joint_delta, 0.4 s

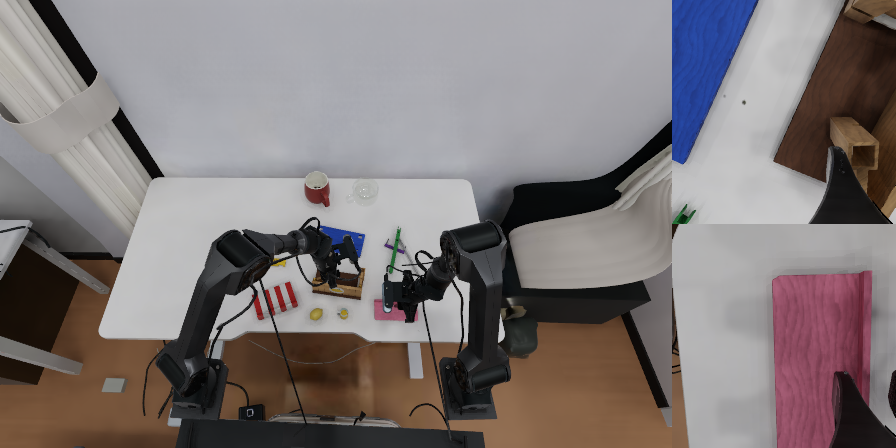R joints 14 123 -30 -45 -18 -30, 239 -189 49, 14 25 -96, 99 -2 14, 24. L joints -40 131 -78 -5 31 37, 312 7 86, 5 -16 -99, -96 -28 0, 30. Camera -135 -16 1090, 52 1 -85, 1 -100 -1

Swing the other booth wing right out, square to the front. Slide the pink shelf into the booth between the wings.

R517559471601467411499 L507531502489470508490
